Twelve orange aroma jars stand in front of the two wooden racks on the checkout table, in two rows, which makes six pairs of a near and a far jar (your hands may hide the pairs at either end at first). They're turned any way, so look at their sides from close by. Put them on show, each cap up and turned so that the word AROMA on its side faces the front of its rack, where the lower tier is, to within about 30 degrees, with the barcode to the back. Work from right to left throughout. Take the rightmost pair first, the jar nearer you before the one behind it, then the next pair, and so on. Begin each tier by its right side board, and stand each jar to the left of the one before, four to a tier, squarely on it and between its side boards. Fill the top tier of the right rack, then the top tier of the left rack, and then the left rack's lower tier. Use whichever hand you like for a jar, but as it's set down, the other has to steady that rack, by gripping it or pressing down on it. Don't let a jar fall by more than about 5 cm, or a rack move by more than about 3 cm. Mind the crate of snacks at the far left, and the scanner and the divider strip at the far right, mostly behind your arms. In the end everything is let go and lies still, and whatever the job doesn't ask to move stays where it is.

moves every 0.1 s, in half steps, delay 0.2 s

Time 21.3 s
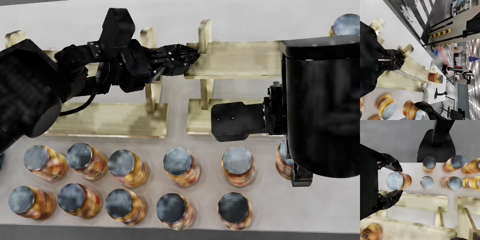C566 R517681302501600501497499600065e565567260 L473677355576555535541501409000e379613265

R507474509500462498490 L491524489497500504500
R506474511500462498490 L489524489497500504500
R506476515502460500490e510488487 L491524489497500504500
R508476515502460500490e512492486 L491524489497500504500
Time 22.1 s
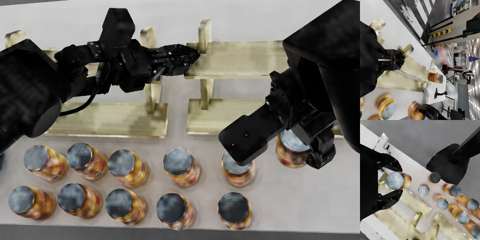C566 R518671307499600501439499580065e568558258 L473677355576555535541501409000e379613265

R505484524500460498490 L491524489497500504500
R507484525500460498490 L491524489497500504500
R507486525502462500490e491500511 L491524489497500504500
R508488527502462500490e490502513 L491524489497500504500
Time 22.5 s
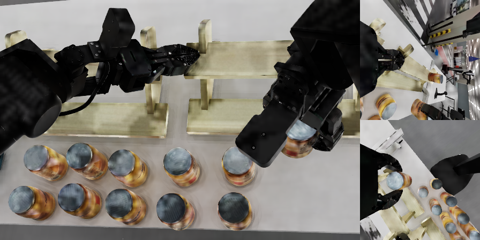C566 R519668311500600500419499559065e567555259 L473677355576555535541501409000e379613265

R503490526500462500490 L491524489497500504500
R504492528500460498490 L491524489497500504500
R504492530502460498490 L491524489497498504500
R504492532502462500490 L491524489497498504500
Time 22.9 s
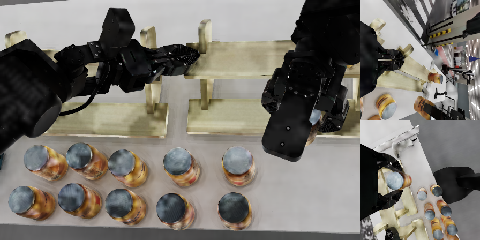C566 R520666314499600500407499537065e564555262 L473677355576555535541501409000e379613265

R504492530500462500490 L491524489495500505500
R506494529502460498490 L489524489495500505500
R504494532502460498490e471506526 L489524489497500504500
R502494530500462500490e469510526 L491524489
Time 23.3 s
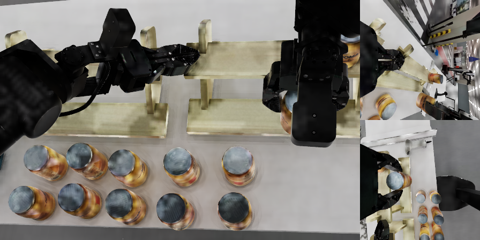C566 R521665320499600501400499505065e558554269 L473677355576555535542501409000e379613265

R500494530500462502490 L491524489
R500494528500460500490 L491524489497500504500
R500494528500462498490 L491524489497500504500
R500494528500462500490 L491524489497500504500
